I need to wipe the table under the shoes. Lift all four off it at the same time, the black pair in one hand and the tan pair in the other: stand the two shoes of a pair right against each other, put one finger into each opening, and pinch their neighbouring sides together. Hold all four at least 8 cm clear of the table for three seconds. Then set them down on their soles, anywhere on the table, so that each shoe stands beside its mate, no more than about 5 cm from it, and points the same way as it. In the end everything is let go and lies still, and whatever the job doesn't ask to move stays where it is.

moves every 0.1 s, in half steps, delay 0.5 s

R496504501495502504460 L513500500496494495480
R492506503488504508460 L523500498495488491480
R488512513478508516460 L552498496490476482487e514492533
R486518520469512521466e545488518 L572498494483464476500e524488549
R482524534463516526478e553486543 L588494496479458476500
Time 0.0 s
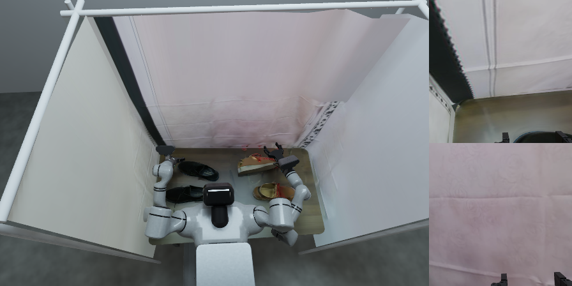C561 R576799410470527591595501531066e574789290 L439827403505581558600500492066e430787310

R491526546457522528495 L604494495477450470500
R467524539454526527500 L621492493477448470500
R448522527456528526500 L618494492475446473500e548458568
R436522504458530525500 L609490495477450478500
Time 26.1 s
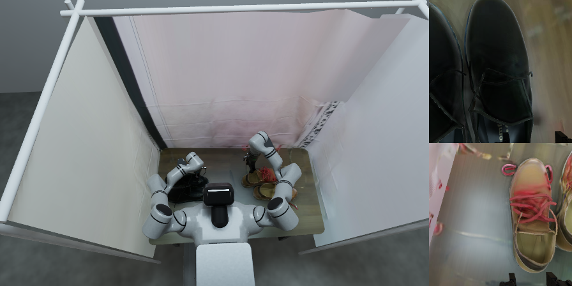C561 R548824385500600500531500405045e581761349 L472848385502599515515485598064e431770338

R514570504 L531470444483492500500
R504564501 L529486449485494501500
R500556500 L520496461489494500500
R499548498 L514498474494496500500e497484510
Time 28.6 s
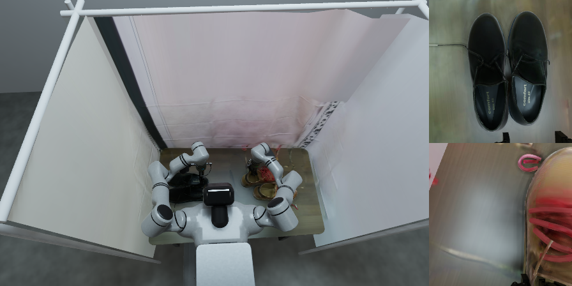C561 R555854389499600502539502408013e583769342 L478824371500600500504500600064e435758348

R564444526501508497490
R583478532501512497490
R577498526500512500490
R559506523501508502490
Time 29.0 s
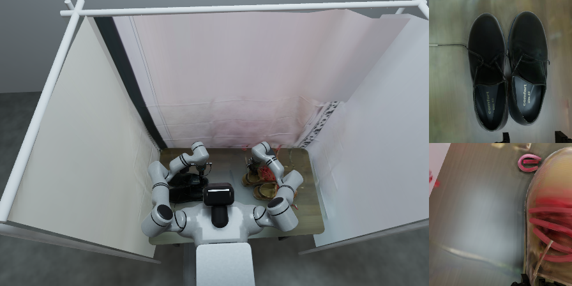C561 R556848388499600501538501408012e585767343 L478824371500600500504500600064e435758348

R535508515
R523506511502504499490
R508504506
R503500503
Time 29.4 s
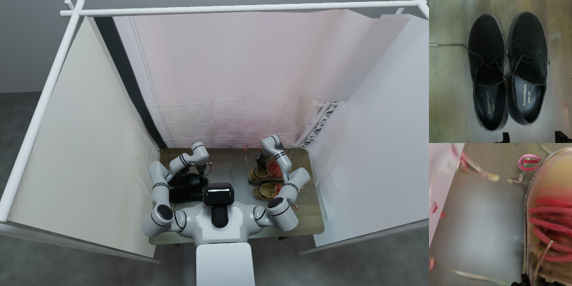C561 R572841394500600501532501405012e590761344 L478824371500600500504500600064e435758348

R501498504
R501498504
R501498504
R501498504
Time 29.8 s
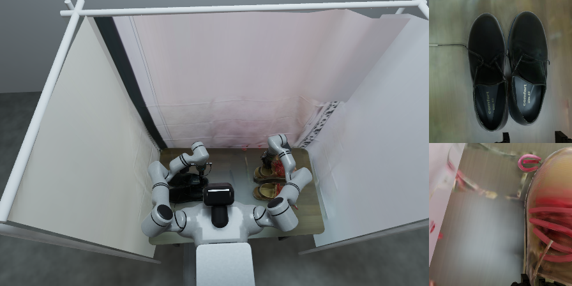C561 R575843396499600501530501405012e591760344 L478824371500600500504500600064e435758348

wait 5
R500508494
R500516489
R502530476
R504538469
R504538469
R503532473
R500526481
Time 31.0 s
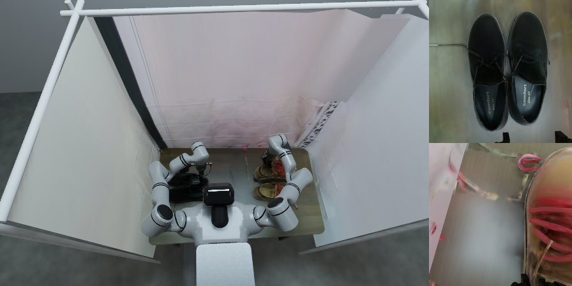C561 R576844395500600502530502405012e592761342 L478824371500600500504500600064e435758348

R500522483
R500516487
R500512489
R500506494
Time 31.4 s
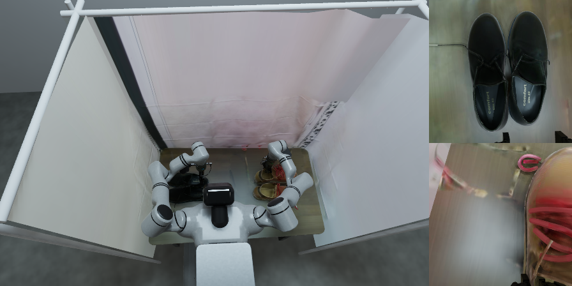C561 R577850391500600502530502405012e593765338 L478824371500600500504500600064e435758348

R499504496
R499502496
R499502496
R499502496
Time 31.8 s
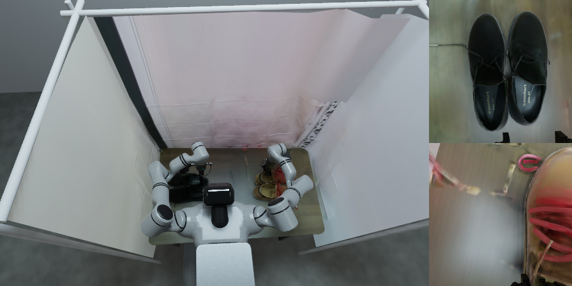C561 R577853388500600502530502405012e593767336 L478824371500600500504500600064e435758348

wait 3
R500500500498500501540
R500500500500500500540
R498500501500500500540
R499502498500500500524
R500500500500500500511
hold
hold
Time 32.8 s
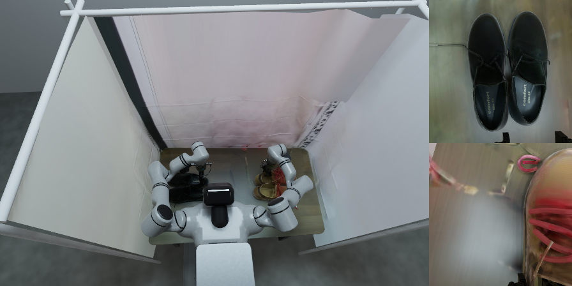C561 R577854388500600502530502405041e593767336 L478824371500600500504500600064e435758348

hold
hold
R500486500
R500472500
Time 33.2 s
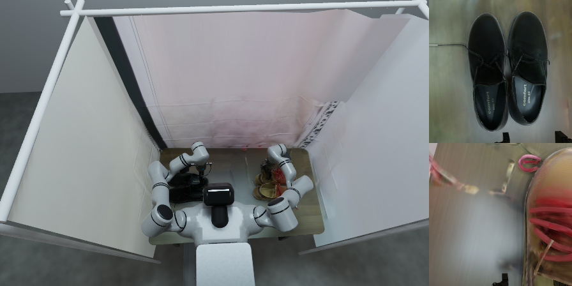C561 R577854388500600502530502405064e593767336 L478824371500600500504500600064e435758348

R501438502
R501410502
R499392490500504500500
R494388472499510498500
R488418447497516499500
R480452431497520499500
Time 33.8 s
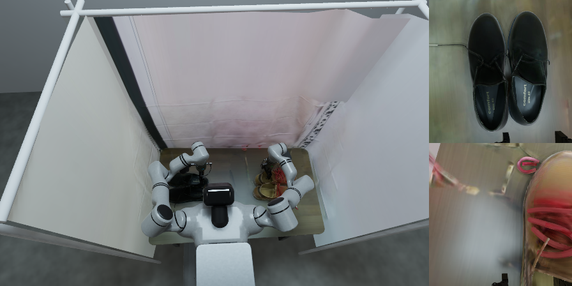C561 R576848387499600501530501404064e595764337 L478824371500600500504500600064e435758348

R482480430496520499500
R482490443496516501500
R487496458498510501500
R493498473498506501500e520482491
